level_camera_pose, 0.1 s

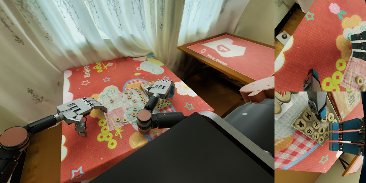R 156 584 514, 26 96 -5, -86 21 -47, 23, tips -99 -67 135, -93 -102 130, -67 -118 126, -41 -133 122. L -279 581 305, -19 97 -15, 10 17 98, 145, tips -104 36 147, -159 208 125, -127 221 126, -95 234 127. Base. Head -32 46. Camera 613, 0 71 70, 100 0 0
R539646378526596495414521453023t500500500i500500500m500500500r500500500 L430645326481597485510517598145t500500500i500500500m500500500r500500500 B500500500 E500500

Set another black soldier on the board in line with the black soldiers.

R538646378523597497413519454026 L430645326481597484510518598144t499500500i500499500
